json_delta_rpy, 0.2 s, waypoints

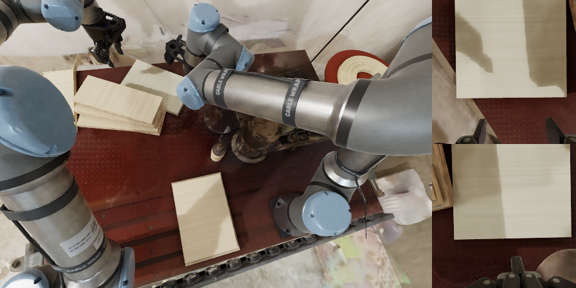R 543 -91 92, 7 10 -99, 83 -56 0, 0. L 710 165 101, -7 -10 -99, -83 55 0, 67. Camera 83 -1 748, 30 -19 -93, -24 -96 12

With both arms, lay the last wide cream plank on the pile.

{"right": {"position": {"x": -0.2, "y": 0.0, "z": -4.6}, "rotation": {"roll": -0.1, "pitch": -0.1, "yaw": 0.0}}, "left": {"position": {"x": -0.2, "y": 0.0, "z": -5.9}, "grip": 0.95}}
